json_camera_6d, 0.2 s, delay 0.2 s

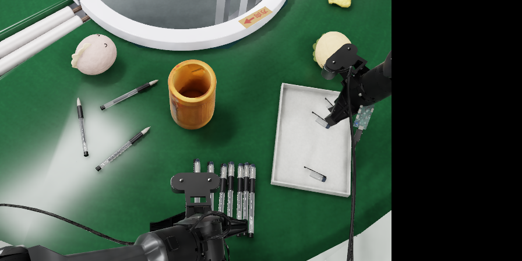R 295 -50 928, -23 24 94, -72 60 -34, 25. L 2 169 827, -3 8 100, -100 1 -3, 5. Camera 850, 2 -45 -89
{"right": {"position": [0.295, -0.050, 0.928], "rotation": [0.651, 0.758, -0.034, -0.722, 0.605, -0.337], "gripper": 0.025}, "left": {"position": [0.002, 0.169, 0.827], "rotation": [0.016, 0.997, -0.080, -1.000, 0.014, -0.027], "gripper": 0.005}}

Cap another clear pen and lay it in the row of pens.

{"right": {"position": [0.299, -0.056, 0.942], "rotation": [0.548, 0.834, -0.061, -0.812, 0.513, -0.279], "gripper": 0.026}, "left": {"position": [0.005, 0.176, 0.839], "rotation": [0.011, 0.997, -0.080, -1.000, 0.010, -0.018], "gripper": 0.018}}
